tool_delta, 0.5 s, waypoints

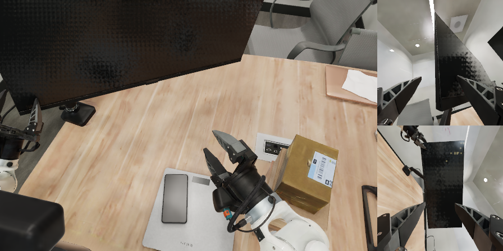R 59 487 305, -54 -2 84, 21 -97 11, 66. L -452 518 466, 31 -58 76, 95 23 -22, 79. Camera 839, 0 81 59, 100 0 0

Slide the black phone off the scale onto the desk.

R495521492502500489494 L478510443500498500500
